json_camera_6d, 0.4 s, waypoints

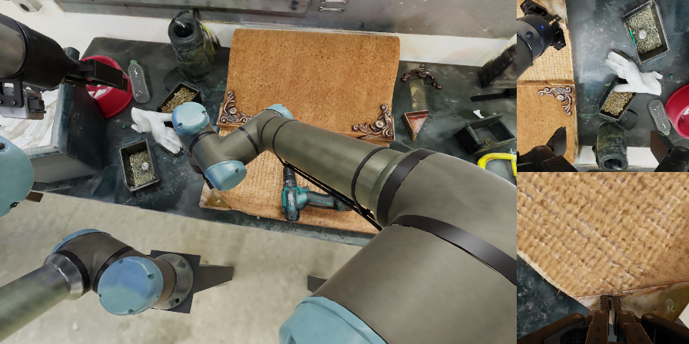R -160 28 747, -6 45 89, 46 80 -38, 6. L -309 -177 457, 10 -11 99, -99 -9 9, 87. Camera 767, -5 -38 -92
{"right": {"position": [-0.160, 0.028, 0.747], "rotation": [0.885, -0.388, 0.256, 0.461, 0.802, -0.380], "gripper": 0.006}, "left": {"position": [-0.309, -0.177, 0.457], "rotation": [-0.082, 0.990, 0.115, -0.992, -0.092, 0.088], "gripper": 0.087}}

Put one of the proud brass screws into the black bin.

{"right": {"position": [-0.160, 0.024, 0.739], "rotation": [0.884, -0.388, 0.258, 0.463, 0.801, -0.379], "gripper": 0.000}, "left": {"position": [-0.309, -0.177, 0.457], "rotation": [-0.082, 0.990, 0.115, -0.992, -0.092, 0.088], "gripper": 0.087}}
